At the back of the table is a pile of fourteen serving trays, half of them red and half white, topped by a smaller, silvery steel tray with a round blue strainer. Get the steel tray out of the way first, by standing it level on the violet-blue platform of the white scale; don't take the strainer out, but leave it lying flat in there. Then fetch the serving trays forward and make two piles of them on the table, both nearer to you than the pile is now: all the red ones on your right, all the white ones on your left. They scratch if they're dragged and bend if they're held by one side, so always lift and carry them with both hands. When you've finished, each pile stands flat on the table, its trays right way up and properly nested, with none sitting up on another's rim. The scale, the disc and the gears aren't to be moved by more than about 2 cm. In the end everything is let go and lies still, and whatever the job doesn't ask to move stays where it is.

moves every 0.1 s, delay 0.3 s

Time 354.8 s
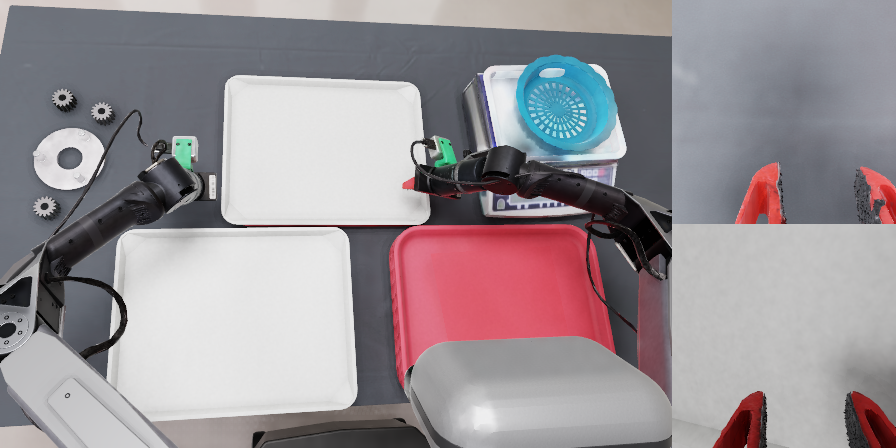C573 R568735337459589519591541502024 L458737334498594534600501504024

R503500511 L507500512
R505501514 L509500515
R505501515 L511500515
R505500515 L510500514
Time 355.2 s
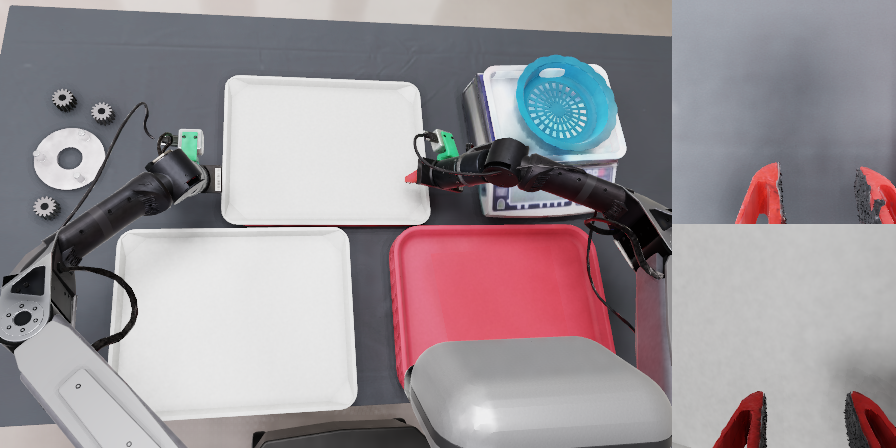C573 R570736341459589519591541502024 L460738337498594534600501504024

R505500515 L510500514
R504500514 L510500514
R504500514 L511500515
R501499509 L508499510
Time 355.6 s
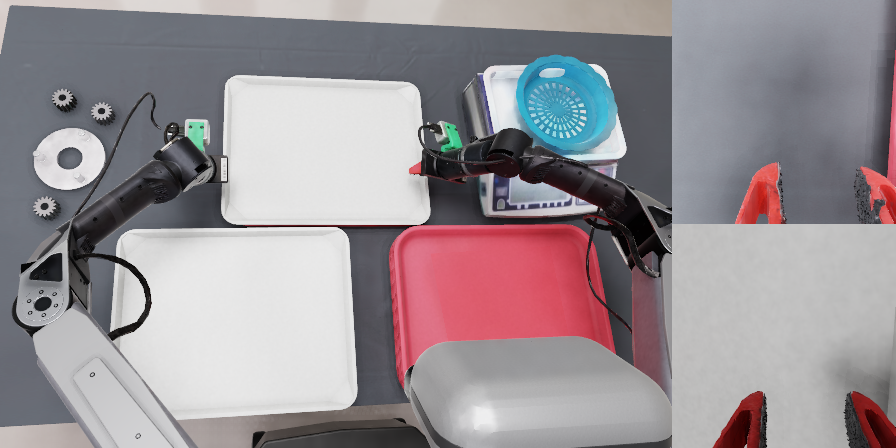C573 R573737347459589519591541502024 L462739343498594534600501504024

R502499510 L508499509
R503500512 L507500511
R505501515 L508501514
R504500514 L511501515
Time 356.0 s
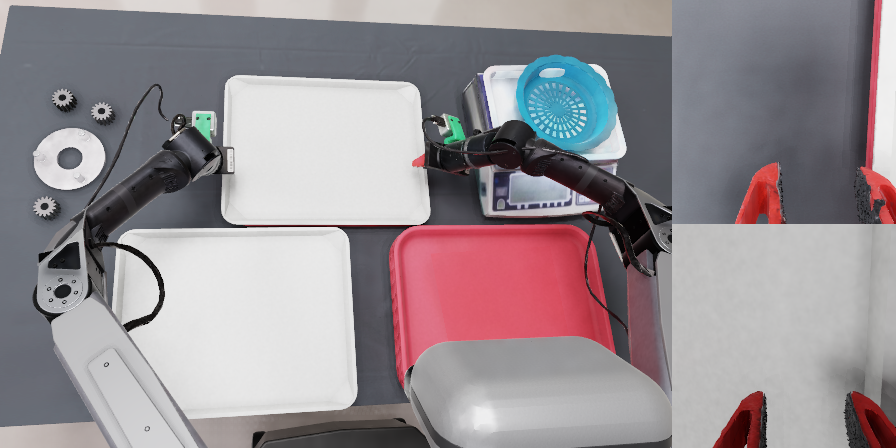C573 R575738351459589519591541502024 L465739347498594534600501503024

R502500513 L511500514
R502500512 L510500512
R502500511 L509500511
R501500510 L508500510
